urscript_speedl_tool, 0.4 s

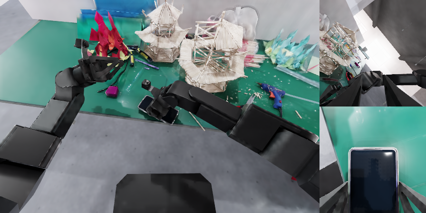R -22 522 301, -46 87 20, 48 5 88, 78. L -129 307 334, 94 -28 19, -11 -78 -61, 35. Base. Camera 550, 0 87 50, 100 0 0

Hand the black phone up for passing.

speedl(in_tool([0.066, -0.002, -0.090, 0.29, 0.68, 0.45]), a=5) # right
rq_move(159) # right
speedl(in_tool([-0.003, 0.003, 0.006, -0.03, 0.02, 0.00]), a=5) # left
rq_move(23) # left
set_base([0.000, 0.000, 0.000])
